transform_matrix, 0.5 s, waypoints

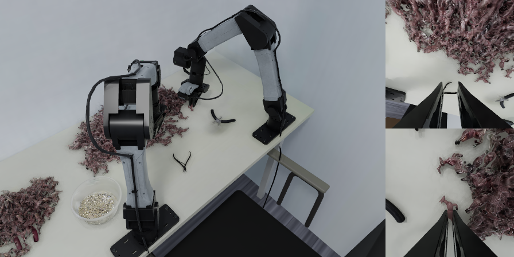R 310 -165 14, -11 28 -95, 94 35 0, 11. L 229 94 91, -2 2 -100, 41 -91 -3, 28. Camera -336 447 787, 50 -48 -72, -69 -73 0
right matrix: -0.330 0.938 -0.108 0.310 0.895 0.347 0.278 -0.165 0.298 -0.005 -0.954 0.014; gripper: 0.011
left matrix: 0.911 0.413 -0.019 0.229 0.413 -0.911 0.022 0.094 -0.009 -0.028 -1.000 0.091; gripper: 0.028

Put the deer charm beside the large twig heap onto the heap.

right matrix: -0.333 0.937 -0.109 0.312 0.898 0.350 0.268 -0.162 0.289 -0.008 -0.957 0.072; gripper: 0.006
left matrix: 0.991 0.133 -0.001 0.170 0.133 -0.991 0.011 0.080 0.001 -0.011 -1.000 0.076
